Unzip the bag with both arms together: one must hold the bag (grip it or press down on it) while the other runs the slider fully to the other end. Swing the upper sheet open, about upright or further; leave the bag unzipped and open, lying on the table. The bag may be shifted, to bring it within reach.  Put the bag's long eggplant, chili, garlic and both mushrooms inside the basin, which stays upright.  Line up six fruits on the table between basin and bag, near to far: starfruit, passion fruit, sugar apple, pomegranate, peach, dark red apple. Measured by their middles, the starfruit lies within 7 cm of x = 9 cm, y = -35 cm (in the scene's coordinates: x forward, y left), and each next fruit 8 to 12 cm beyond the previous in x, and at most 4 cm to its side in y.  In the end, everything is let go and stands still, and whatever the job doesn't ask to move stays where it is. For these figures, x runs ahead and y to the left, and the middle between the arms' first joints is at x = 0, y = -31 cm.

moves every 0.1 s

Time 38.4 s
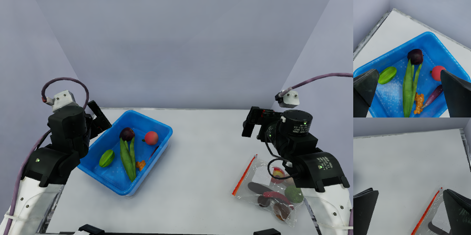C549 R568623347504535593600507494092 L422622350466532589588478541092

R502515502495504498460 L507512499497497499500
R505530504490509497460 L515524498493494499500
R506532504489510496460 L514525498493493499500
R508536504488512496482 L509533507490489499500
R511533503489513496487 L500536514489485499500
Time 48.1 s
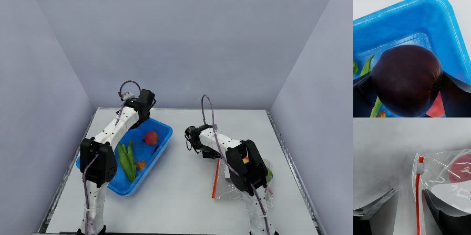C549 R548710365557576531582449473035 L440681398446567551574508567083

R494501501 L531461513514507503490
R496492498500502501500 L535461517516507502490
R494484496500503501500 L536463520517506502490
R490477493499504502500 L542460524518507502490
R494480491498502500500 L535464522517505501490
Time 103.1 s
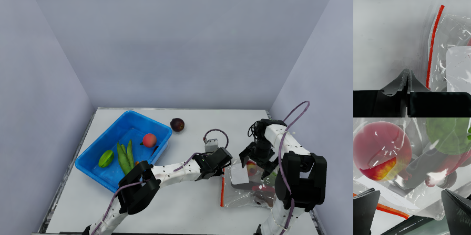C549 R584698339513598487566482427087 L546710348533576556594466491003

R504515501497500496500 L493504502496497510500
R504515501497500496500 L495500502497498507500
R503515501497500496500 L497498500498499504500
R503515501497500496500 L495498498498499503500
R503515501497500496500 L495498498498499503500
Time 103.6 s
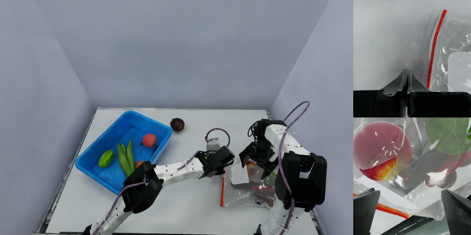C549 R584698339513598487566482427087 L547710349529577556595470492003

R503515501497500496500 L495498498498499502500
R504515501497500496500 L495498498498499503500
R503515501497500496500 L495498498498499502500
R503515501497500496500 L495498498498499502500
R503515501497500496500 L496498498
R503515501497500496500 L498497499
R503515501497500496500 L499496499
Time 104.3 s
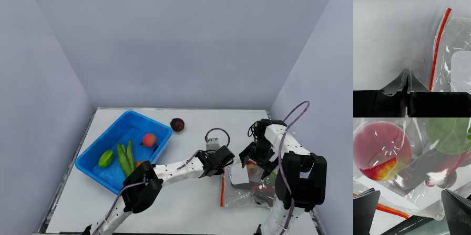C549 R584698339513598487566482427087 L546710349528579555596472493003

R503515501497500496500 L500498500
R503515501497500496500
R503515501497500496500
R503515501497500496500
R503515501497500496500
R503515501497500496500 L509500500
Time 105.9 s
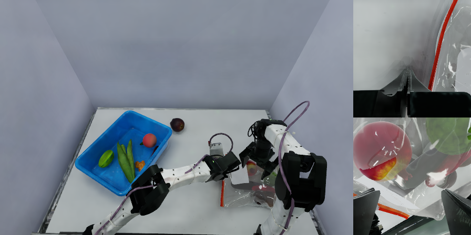C549 R584698339513598487566482427087 L548715345520580556597478497003

R504515501497500496500 L509479463501503493500
R503515501497500496500 L508483460500504494500
R503515501497500496500 L507485461500503495500
R503515501497500496500 L506486462501503495500
R503515501497500496500 L506486462501503495500
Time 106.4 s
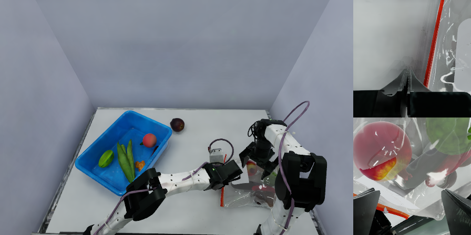C549 R584698339513598487566482427087 L546713336521580557597477497003

R503515501497500496500 L505487461500503494500
R503515501497500496500 L505487460500503495500
R503515501497500496500 L505488460499503495500
R503515501497500496500 L505489459499503495500
R503515501497500496500 L505490458499504495500
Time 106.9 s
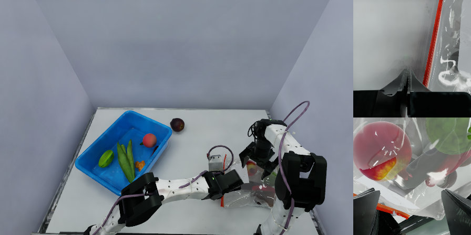C549 R584698339513598487566482427087 L545712328521579558597476497003

R503515501497500496500 L504491456498504495500
R503515501497500496500 L504491457498504496500
R503515501497500496500 L504491458498504495500
R503515501497500495500 L505492459498504496500
R503515501497500496500 L504492459498504496500
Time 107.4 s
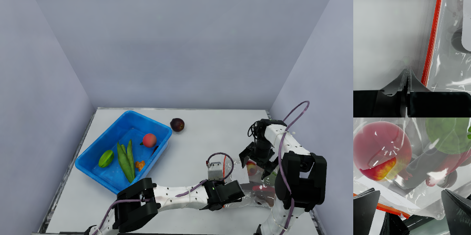C549 R584698339513598486566482427087 L543711321521577560597475498003

R504515501497500496500 L504493461497504496500
R504515501497501496500 L503496463496505497500
R504515501497501496500 L502498462495507499500
R504515501497501496500 L502500461495507500500
R504515502497501496500 L502501459495508500500
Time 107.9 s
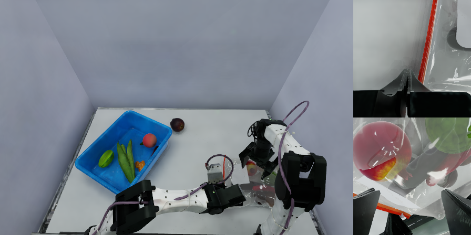C549 R584698339513598486566481428087 L544710319522575563596472500003

R504515502497501496500 L501501456494508500500
R504515501497501496500 L501501453494509500500
R504515502498501495500 L501502455493509501500
R504515502498501495500 L501503458493509501500
R504515502498501495500 L501502469493507500500
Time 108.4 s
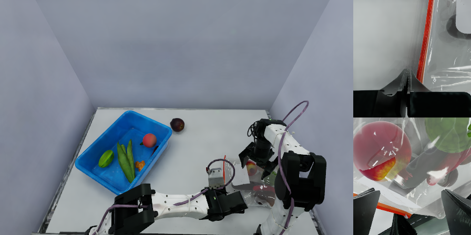C549 R584698338512598486567481428087 L544709314522575563596472498003

R504515502498501495500 L500502471493507500500
R504515502498501495500 L501502471493507500500
R504515502498501495500 L501502471493507500500
R504515502498501495500 L501503472493507500500
R504515502498501495500 L501504474493507501500
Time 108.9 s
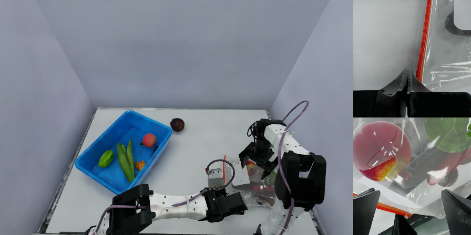C549 R584698338513598486567481428087 L544708313524574562596471498003

R504515502498501495500 L501507478494506501500
R505515502498502495500 L501510482494505502500
R505515502498502496500 L500513485494504502500
R505515502498502496500 L499513487494504503500
R505515502498502495500 L499513488494504503500
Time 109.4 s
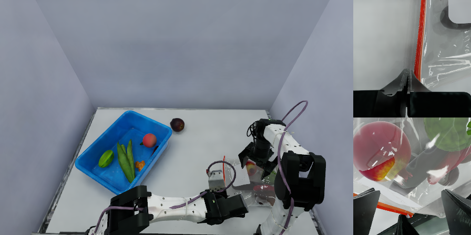C549 R583698338513598486567481429087 L544707311526575561595470496003

R505515502498502495500 L498512489495504503500
R505515502498502496500 L498512489495504503500
R506515502498502496500 L498512489495503503500
R506515502498502495500 L497512490495503503500
R505515502498502495500 L497512490496503503500
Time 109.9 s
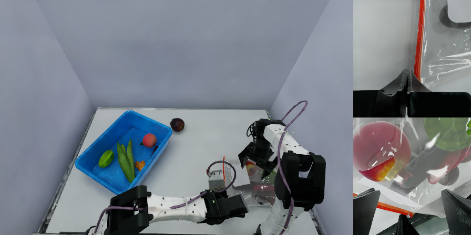C549 R583698338513598486568481429087 L545707310527575560595469496003

R505515502498502495500 L498512491496503503500
R506515502498503495500 L497512491496503504500
R506515502499503495500 L497511492496503503500
R506515502499503495500 L498511492496502503500
R506515502498503495500 L497511492497502503500
R506515502499503495500 L497511492497502504500
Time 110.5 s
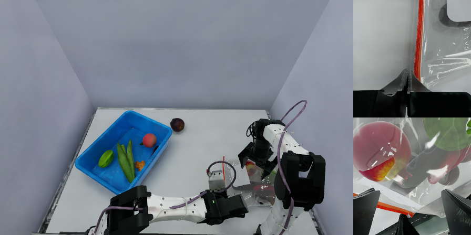C549 R583698338513598486568481430087 L545707310528575560595468496003

R506515502499503495500 L497511493497502504500
R506515502499503495500 L497511493497502504500
R505515502499503495500 L497511493497502504500
R505515503499503495500 L497511493497502504500
R505515503499503495500 L497511493497502504500
R506515502499504495500 L496511493497502504500
R506515502499504495500 L490506497497502504500
R506515503499504495500 L483502501497502504500
R506515503499503495500 L479496495497504499500
R506515503499503495500 L477490489496505495500
R503508501499503496500 L485479490500503487500
R500500500499503495500 L504457505505498475500
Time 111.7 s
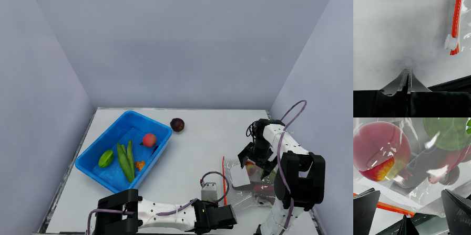C549 R583698338513598486569481430087 L534713294531585542595471489003

R500494500499503496500 L528450517508495468500
R502488500499504496500 L543454522509493467500
R502483500499503496500 L556465529509492469500
R503477499499502496500 L558474533509490472500
R507463499500498495500 L545480539509488478500
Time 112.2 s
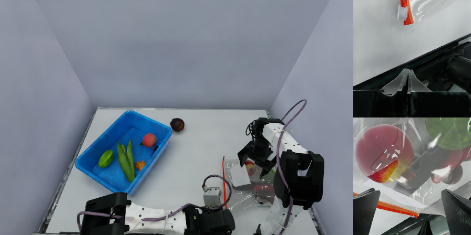C549 R583698340513598486565481427087 L545706286555576534583447484003

R510449496501494494500 L532484542509487484500
R513437493501491493500 L523478545510486487500
R512447486498491494500 L520474546511485488500
R523453482498488493500 L517476547511485489500
R535458481499485492500 L516476547511485490500
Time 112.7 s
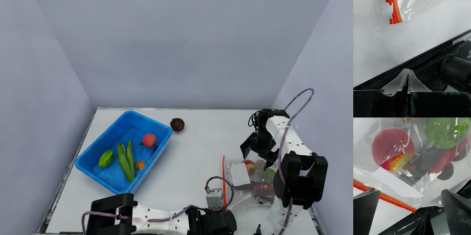C549 R585688344517598491569482430087 L548706285559574532580442484003

R543458483501483491500 L515478543511486491500
R551463488505483490500 L511481541511486493500
R554471491506482489500 L504488534510488496500
R554481494507481489500 L498495524508490499500
R540485492504485491500 L495499514506493501500
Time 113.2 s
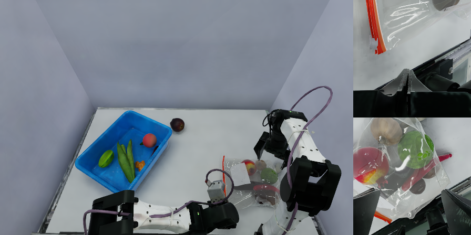C549 R600684343523597498577481439087 L553701294562566542576436488003

R536496494503486491500 L495501509504496502500
R533502499504486491500 L496502505502497502500
R534508499505485491500 L497502502
R530501499505488492500 L498502500
R526497502506490492463 L498502499
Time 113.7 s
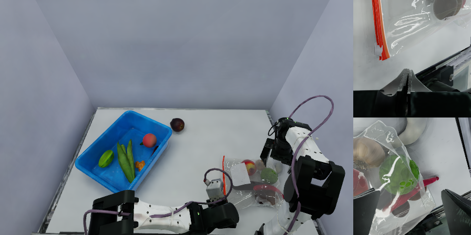C549 R611695343526596504584479450083 L552701296560565547577437489003

R521493504506491492463 L498502498
R517495502505492493472 L499502498
R516494499504493494500 L499501498
R515491499503495494500
R513493498502496495500
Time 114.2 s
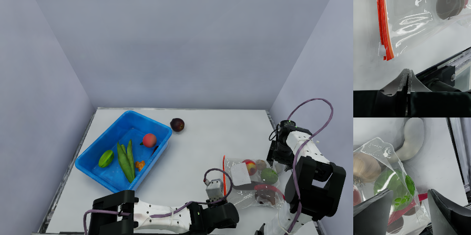C549 R615699345529595511586478454050 L552701296559566547578438489003

R511495497501496495500
R510497496501497496500
R510499495500497496500
R511502494500497496500
R510501493499498497500
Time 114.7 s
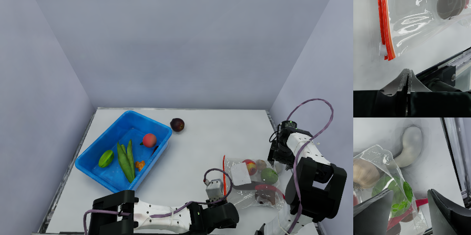C549 R616699346531594515587478456050 L552701296559566547578438489003

R508501492498498498500
R506501491496499498500
R505500490496499499500
R504500489495499499500
R504500489495499499500
